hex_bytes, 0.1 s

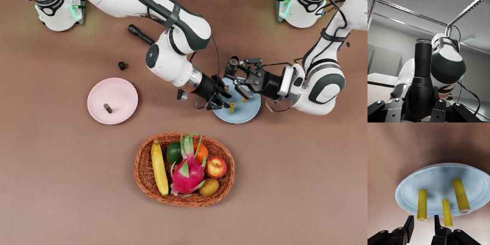R 143 965 419, 70 71 -11, 17 -1 99, 36. L 129 776 441, -92 -31 23, 29 -19 94, 37. Camera 1050, -2 94 33, 100 2 0

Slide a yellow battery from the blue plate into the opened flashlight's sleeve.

80B801824800800800982800800800800800800FFF
